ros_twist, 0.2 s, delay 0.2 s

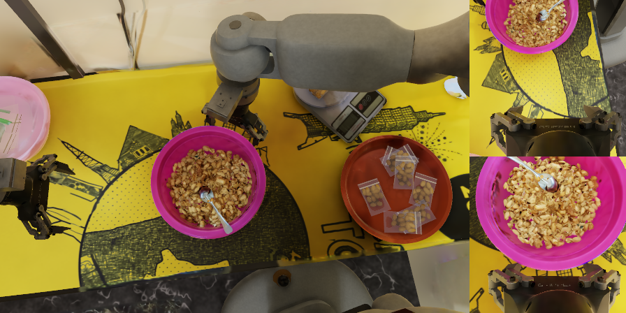R 486 51 60, -12 12 -99, 72 69 0, 102. L 430 392 162, -4 -25 -97, -95 30 -3, 102. Camera 209 134 868, 27 -9 -96, -33 -94 -1

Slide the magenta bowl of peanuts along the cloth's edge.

right_twist: {linear: {x: -0.067, y: 0.044, z: 0.001}, angular: {x: 0.00, y: 0.00, z: 0.00}}
right_gripper: {position: 0.102}
left_twist: {linear: {x: 0.000, y: 0.000, z: 0.000}, angular: {x: 0.00, y: 0.00, z: 0.00}}
left_gripper: {position: 0.102}
